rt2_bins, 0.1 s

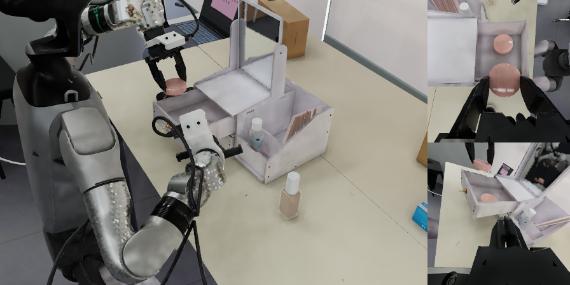R 250 -70 124, 51 80 -32, 84 -40 35, 0. L 259 122 149, 8 -56 -82, -99 -10 -2, 45. Camera -95 -693 712, 38 67 -64, 87 -49 0

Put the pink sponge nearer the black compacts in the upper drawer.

0 120 134 125 118 110 141 255 129 121 127 128 129 128 127
